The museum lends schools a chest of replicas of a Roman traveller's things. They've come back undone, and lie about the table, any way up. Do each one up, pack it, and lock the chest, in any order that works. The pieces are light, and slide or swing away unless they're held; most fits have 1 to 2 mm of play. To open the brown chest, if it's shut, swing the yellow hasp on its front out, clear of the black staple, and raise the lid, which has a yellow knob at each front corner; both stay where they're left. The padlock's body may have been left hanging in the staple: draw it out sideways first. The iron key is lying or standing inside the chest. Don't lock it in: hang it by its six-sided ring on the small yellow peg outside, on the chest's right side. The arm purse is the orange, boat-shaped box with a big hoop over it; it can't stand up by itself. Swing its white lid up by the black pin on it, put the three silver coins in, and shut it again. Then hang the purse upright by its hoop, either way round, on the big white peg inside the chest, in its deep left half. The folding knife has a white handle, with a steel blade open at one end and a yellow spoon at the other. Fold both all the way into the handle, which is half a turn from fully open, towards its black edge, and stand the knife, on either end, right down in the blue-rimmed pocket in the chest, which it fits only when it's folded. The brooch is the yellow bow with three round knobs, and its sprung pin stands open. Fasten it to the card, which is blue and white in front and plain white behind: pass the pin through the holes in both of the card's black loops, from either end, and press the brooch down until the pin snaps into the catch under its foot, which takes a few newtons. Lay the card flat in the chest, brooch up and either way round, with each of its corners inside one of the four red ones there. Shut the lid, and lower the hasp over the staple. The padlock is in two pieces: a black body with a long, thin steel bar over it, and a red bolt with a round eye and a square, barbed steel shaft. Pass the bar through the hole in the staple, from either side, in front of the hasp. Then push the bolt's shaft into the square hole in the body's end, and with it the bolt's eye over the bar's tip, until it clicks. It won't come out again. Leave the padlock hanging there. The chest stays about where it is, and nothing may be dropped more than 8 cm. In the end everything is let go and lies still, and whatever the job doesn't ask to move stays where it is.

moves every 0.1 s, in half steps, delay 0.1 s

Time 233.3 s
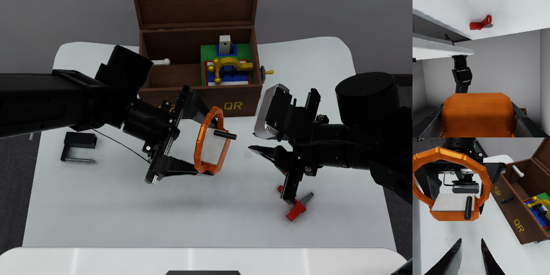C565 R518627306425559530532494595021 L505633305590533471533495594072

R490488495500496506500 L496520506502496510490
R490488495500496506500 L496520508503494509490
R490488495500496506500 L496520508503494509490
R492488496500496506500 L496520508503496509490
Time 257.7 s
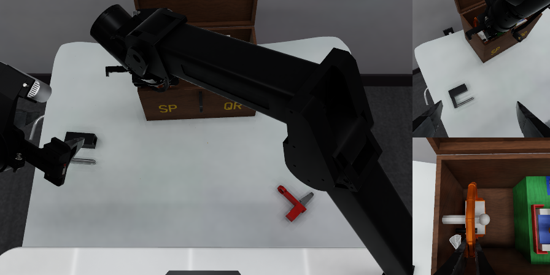C565 R476647353495586550600502507009 L446619310537569562587497451087

R504508499 L485504512501494508500
R502508499500502500518 L485504512501494508500
R501506497500502500518 L485500510503494508500
R501506497498502501514 L485500510503494508500
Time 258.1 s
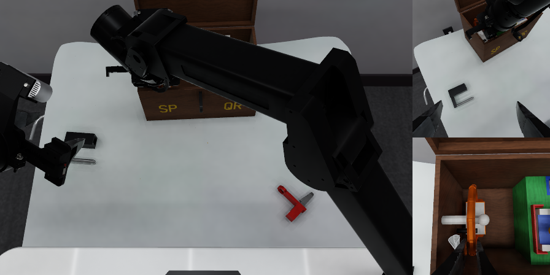C565 R476647354495586551600502506024 L446619310537570561587497451087

R502508493 L485500510503494508500
R502508493 L485502510503494508500
R502508493 L486502509503494508500
R502508493 L486502509501494508500
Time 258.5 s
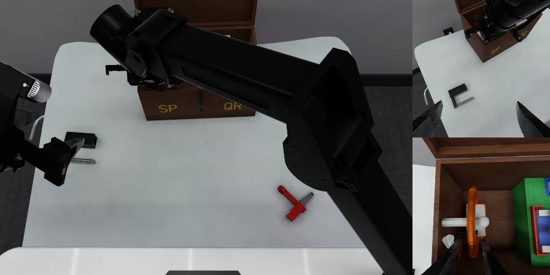C565 R476647354495586551600502505025 L446619310537570562587497451087

R504482482 L485504512501494508500
R505456473 L485504510501492508500
R511428477497498499506 L485502510503492508500
R519416489500498500506 L485500510503492508500
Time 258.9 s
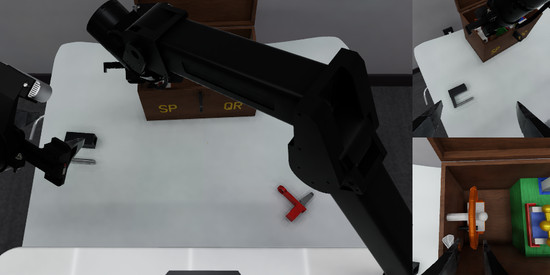C565 R476638352494585552600503506028 L446619310537570561587497450087

R542422516506498500500 L483502511501494508500
R560430540511498500500 L483504511501494508500
R569436553513498501500 L485502510501494508500
R568438558516496503500 L486502509503494508500
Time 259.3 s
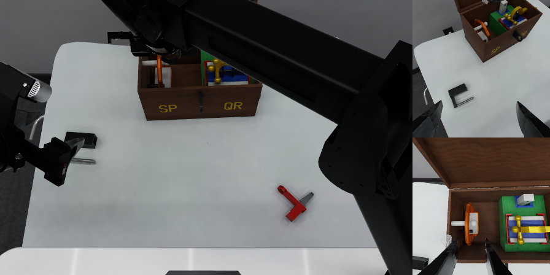C565 R486622359493581559600505505031 L446619310537570561587497451087

R568440552518494502500 L485502510503494508500
R567442550520494501500 L485502510503494508500
R570444546519496499500 L485502510501494508500
R572444546518496498500 L487504511501494508500
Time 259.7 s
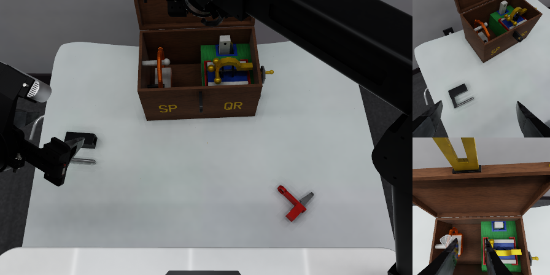C565 R500609369492572569600505506031 L446619310537570561587497451087

R576446544520496497500 L486502509501494508500
R577446542520498497500 L485502510503492508500
R554468536514496497500 L483502511503492508500
R527488528508496497500 L483502511503492508500
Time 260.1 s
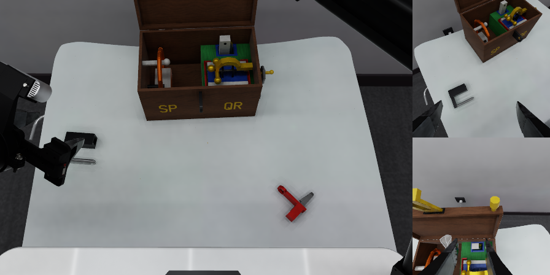C565 R516597378495561579600503504031 L446619310537569561587497450087

R511506519503494497500 L485504510501494508500
R507510514501494497500 L485504512501494508500
R505510513 L485504510501492508500
R502508510 L485502510503492508500
